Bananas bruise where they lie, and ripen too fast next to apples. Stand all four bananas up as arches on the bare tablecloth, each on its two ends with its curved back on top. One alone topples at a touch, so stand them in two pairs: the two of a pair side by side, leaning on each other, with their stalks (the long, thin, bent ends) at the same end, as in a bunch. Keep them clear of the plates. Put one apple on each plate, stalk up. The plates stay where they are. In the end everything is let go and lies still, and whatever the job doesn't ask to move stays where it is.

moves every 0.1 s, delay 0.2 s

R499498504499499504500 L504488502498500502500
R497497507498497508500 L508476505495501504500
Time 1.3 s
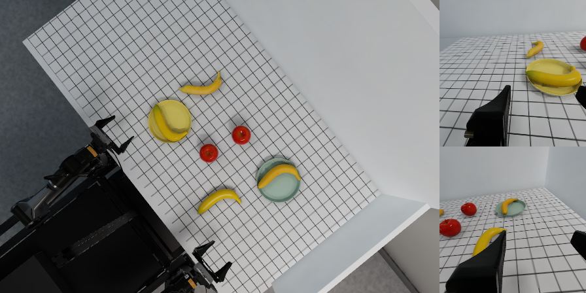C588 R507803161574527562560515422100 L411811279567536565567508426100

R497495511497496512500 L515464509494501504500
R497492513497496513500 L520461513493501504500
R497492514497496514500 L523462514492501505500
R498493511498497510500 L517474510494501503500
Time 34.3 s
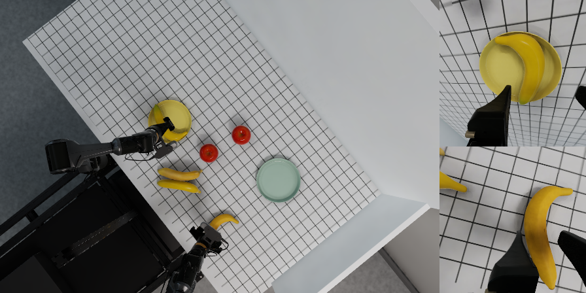C588 R496831176528590534578500437059 L443823277504597525415517450099

R508491509489522500527
R507493506492516499514
R506494504493513499515
R505494504494513500514
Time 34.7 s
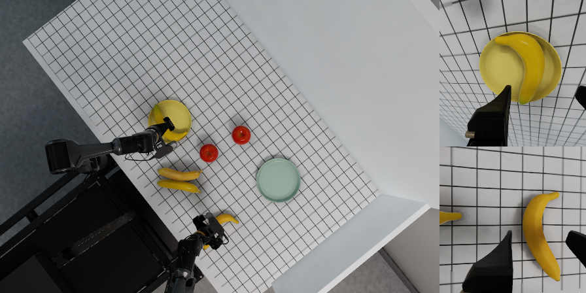C588 R499827181535592517561492421084 L443823277504597525415517450099

R505493505494513500507
R504494504495511500500
R502495504494512500500
R502495504494512501500
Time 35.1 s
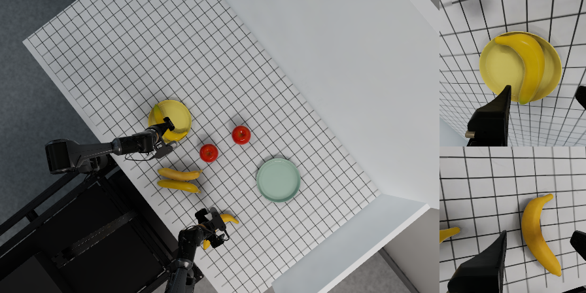C588 R500826183537593507550486415098 L443823277504597525415517450099

R501495502496509501500
R500496500497506501500
R500497499498504500500
R500498499
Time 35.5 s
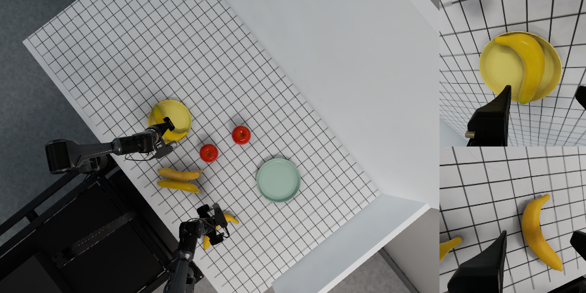C588 R501825184537593499542482411098 L443823277504597525415517450099

R500498499
R500498499
R500498499
hold
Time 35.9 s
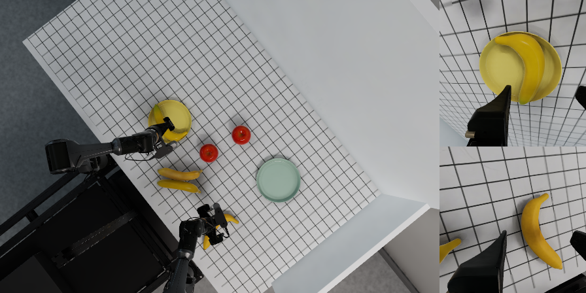C588 R501825184537593497540481410098 L443823277504597525415517450099

hold
hold
hold
R504512502501499501460 L502511503500500499462
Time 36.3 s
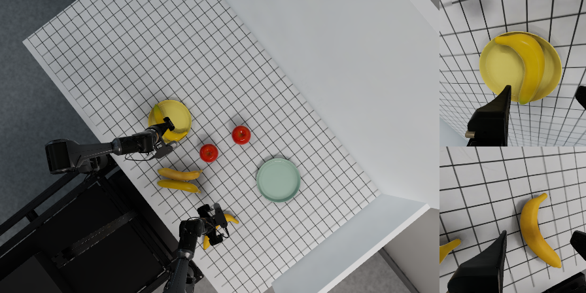C588 R501825184537593496539481410098 L443823277504597525415517450099

R507524503501499502460 L505523506501501498462
R510532504502499502474 L506531509501500497476
R512536502502499501493 L506533510501500498495
R511529500501499500486 L505526509501499498486
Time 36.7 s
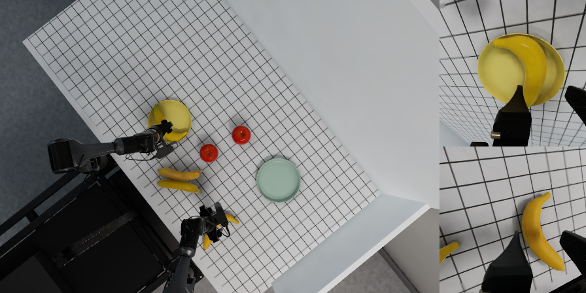C588 R502829184536593496539481410062 L444827277505597525414517451064

R509522499501499500486 L503520507501499498487
R506513498500499500489 L502510505501499499489
R504507498500499500495 L501504504500499499495
R502504497 L500501503
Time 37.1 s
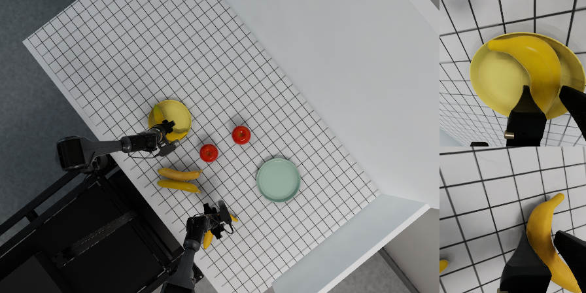C588 R504837185535594497539483410045 L445836279507596526414519452048

R502503497 L500500502
R501502497
R501502497
R501502498500499500478 L500500501500500500478
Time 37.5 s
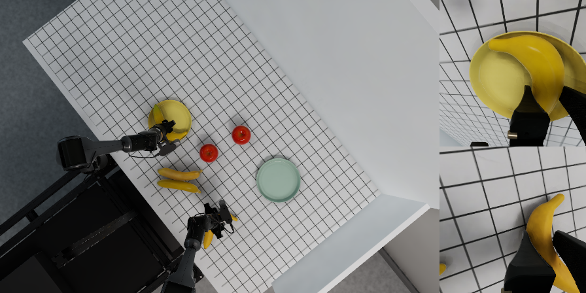C588 R505838185534594497540483410042 L445837280507596526415519452045

R501501499500499500478 L500500501500500500478
R501501499500499500483 L500500501500500500481
R500501499500499500485 L500500501500500500482
R500500499500500500485 L500500500500500500482
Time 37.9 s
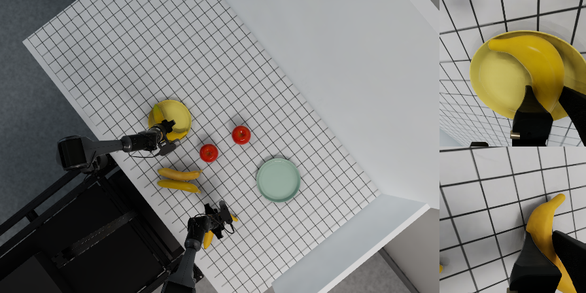C588 R505839185535594498540483410036 L445837280507596526415520451042

R500500498500500500485 L500500500500500500482
R501490498502501501490 L500487500
R503479499505501502490 L500473501
R505476502510502505490 L506462495498497496490
R506478504514503507490 L511456488495494493490
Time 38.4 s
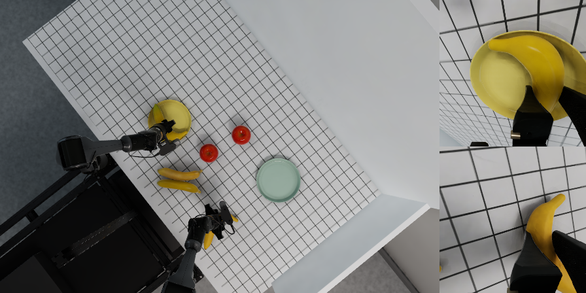C588 R506838184534594499540484410035 L445836280507596526415519452042

R506483505514503507490 L513461486494493492490
R506486508516503508490 L517465480491493490490
R507488510518504508490 L521467474488492488490
R506490510516503506490 L519473476490494489490
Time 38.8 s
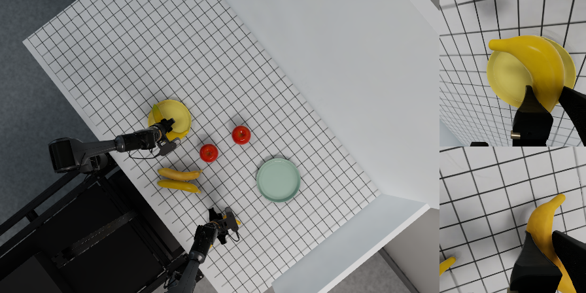C588 R508832183528596508536497407035 L448825278511597522419522445042

R506490510517503506490 L520474473489493489490
R508490510518503507490 L522473471487493489490
R508490510516503506490 L520474473488493490490
R508489511517503506490 L521473471487493491490
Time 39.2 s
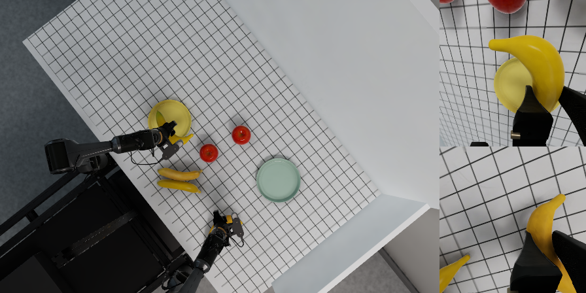C588 R510831184521596520532512406035 L453819272519597514425523438042

R509489510518503506490 L522472468485493491490
R508489510516502504490 L521474470486494491490
R509488511517503505490 L521474468485494492490
R510489510518503506490 L523474466484494493490
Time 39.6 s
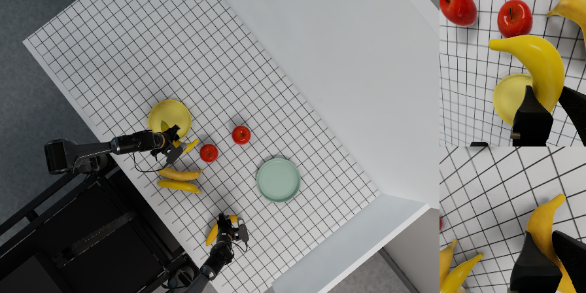C588 R512830185512592536523533409035 L460811263528596500433520428041

R508490509516502505490 L521476468485494494490
R506492510516502507490 L522479466484494495490
R505492509517503508490 L522479464482495496490
R504493509516502508490 L520481467484496497490
